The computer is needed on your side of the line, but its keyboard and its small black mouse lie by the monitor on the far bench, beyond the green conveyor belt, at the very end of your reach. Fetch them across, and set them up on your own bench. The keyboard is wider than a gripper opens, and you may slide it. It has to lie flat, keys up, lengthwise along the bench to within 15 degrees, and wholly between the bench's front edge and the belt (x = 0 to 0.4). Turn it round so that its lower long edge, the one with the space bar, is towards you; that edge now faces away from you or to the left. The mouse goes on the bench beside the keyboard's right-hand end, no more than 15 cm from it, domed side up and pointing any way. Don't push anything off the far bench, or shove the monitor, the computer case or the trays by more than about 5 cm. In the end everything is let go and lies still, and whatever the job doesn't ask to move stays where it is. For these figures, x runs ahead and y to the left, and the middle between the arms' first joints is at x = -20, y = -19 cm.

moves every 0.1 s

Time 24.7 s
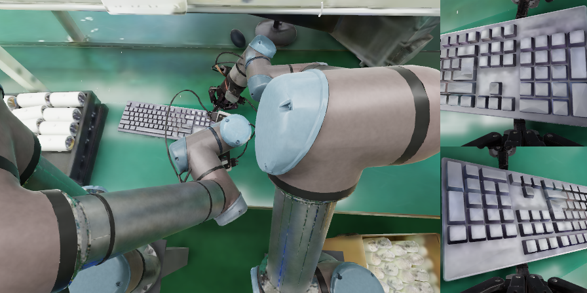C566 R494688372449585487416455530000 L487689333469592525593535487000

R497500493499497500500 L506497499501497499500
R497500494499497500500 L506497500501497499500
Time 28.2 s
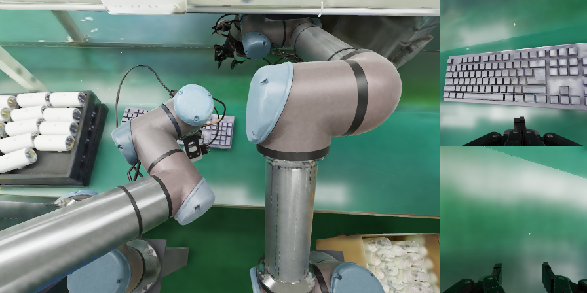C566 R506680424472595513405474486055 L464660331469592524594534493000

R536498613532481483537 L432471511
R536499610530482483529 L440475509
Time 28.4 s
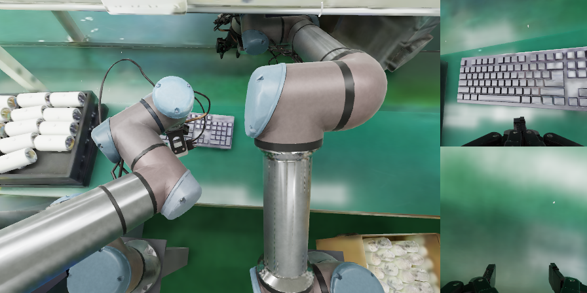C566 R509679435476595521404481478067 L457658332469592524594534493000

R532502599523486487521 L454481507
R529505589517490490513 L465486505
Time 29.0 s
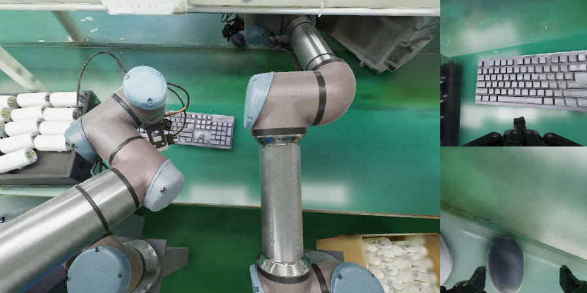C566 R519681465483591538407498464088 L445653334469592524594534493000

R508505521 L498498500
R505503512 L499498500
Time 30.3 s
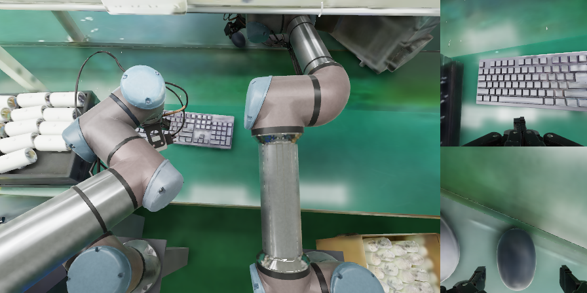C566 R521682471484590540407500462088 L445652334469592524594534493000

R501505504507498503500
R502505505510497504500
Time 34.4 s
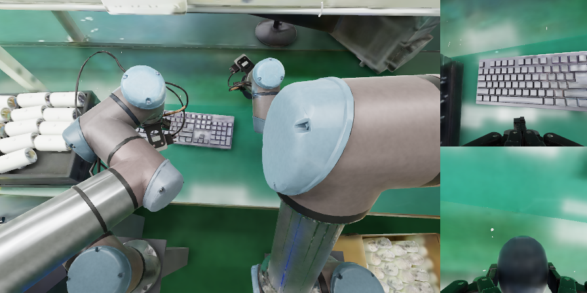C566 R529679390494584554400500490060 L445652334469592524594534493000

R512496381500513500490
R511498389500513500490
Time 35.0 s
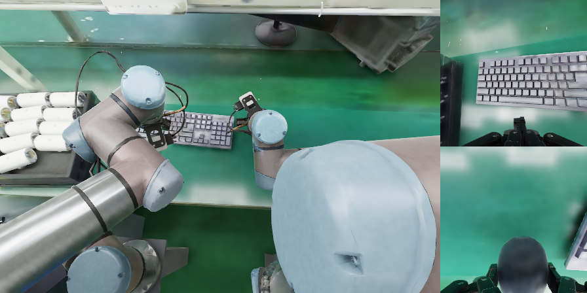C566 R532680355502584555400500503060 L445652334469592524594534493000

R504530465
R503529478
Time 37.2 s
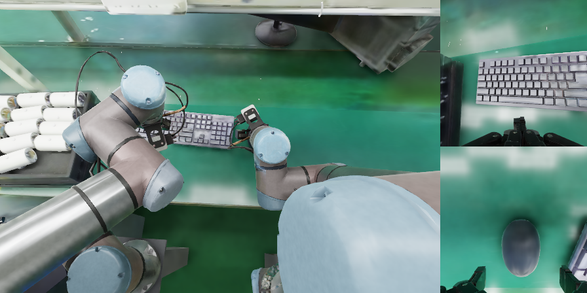C566 R533678343503583555400500505088 L445652334469592524594534493000

R499462487
R499471490
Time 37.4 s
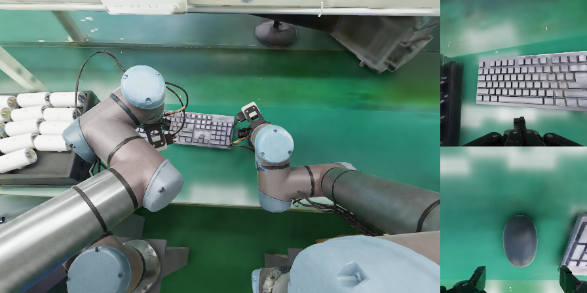C566 R533673341503583555400500505088 L445652334469592524594534493000

R499481493
R499489496
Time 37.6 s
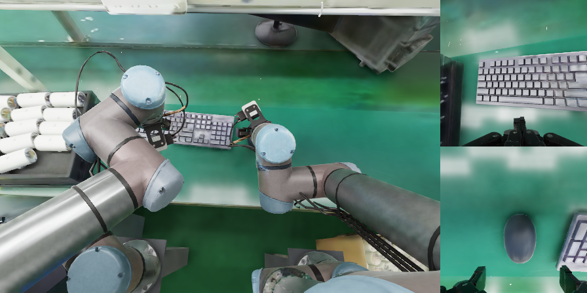C566 R533670340503584555400500505088 L445652334469592524594534493000

R499494498
R499497499
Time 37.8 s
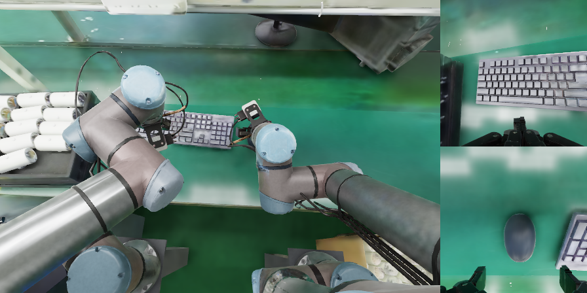C566 R533670340503584555400500505088 L445652334469592524594534493000

R499498500
hold
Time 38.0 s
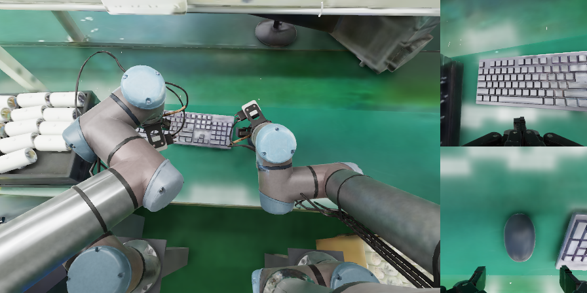C566 R533669340503584555400500505088 L445652334469592524594534493000

hold
hold
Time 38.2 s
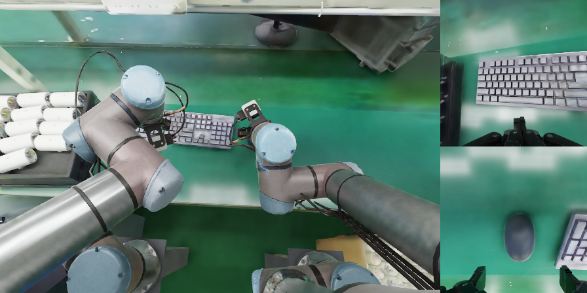C566 R533669340503583555400500505088 L445652334469592524594534493000

hold
hold
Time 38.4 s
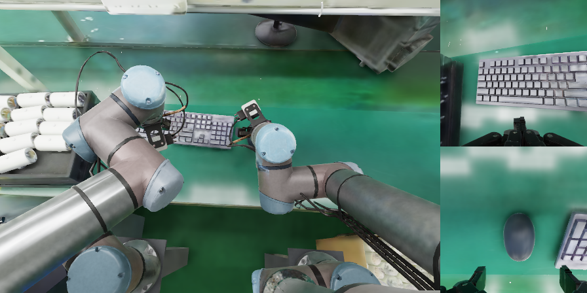C566 R533669340503583555400500505088 L445652334469592524594534493000

hold
hold
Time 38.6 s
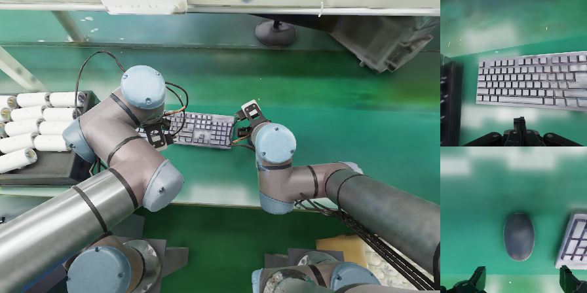C566 R533669340503583555400500505088 L445652334469592524594534493000

hold
hold
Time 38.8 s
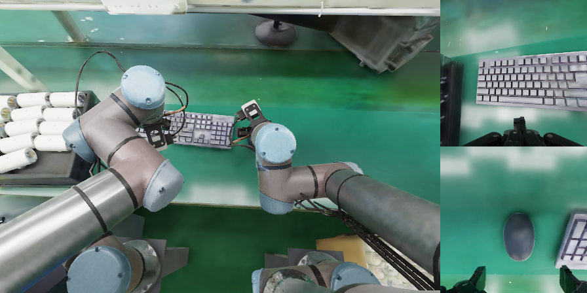C566 R533669340503583555400500505088 L445652334469592524594534493000

hold
hold
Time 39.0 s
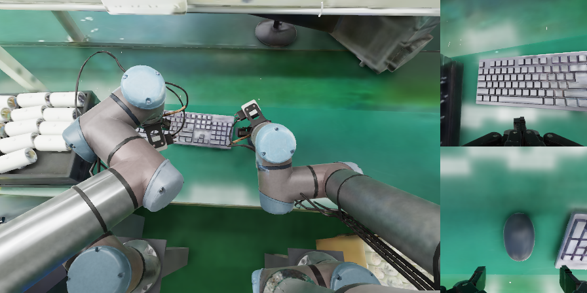C566 R533669340503583555400500505088 L445652334469592524594534493000

done
